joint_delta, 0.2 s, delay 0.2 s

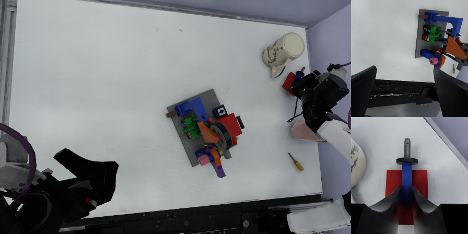R joints -11 119 72 15 20 14, 519 -460 49, 71 -49 -50, -58 -81 -3, 14. L joints 6 65 83 -71 19 -37, 241 257 285, 61 -26 -74, 39 -72 57, 81. Camera 297 199 700, 12 -23 -97, -2 -97 23

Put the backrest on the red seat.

R462419600340374626486 L469553578537571600501
